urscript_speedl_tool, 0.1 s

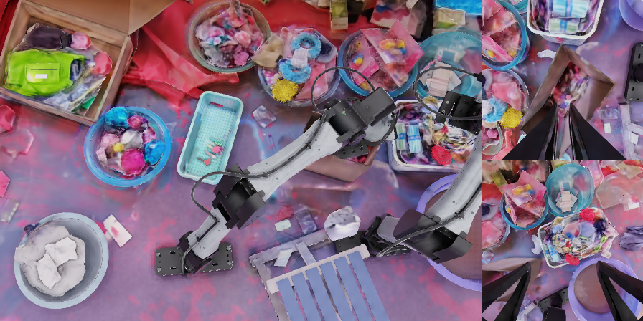R 507 874 383, 14 89 43, 94 2 -35, 98. L 279 969 364, 30 93 22, 18 17 -97, 18. Camera 1178, 1 95 30, 100 -1 0

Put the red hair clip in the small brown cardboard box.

speedl(in_tool([0.000, 0.000, 0.000, 0.00, 0.00, 0.00]), a=5) # right
rq_move(0) # right
speedl(in_tool([-0.209, -0.044, -0.098, -0.10, -0.16, 0.18]), a=5) # left
rq_move(203) # left
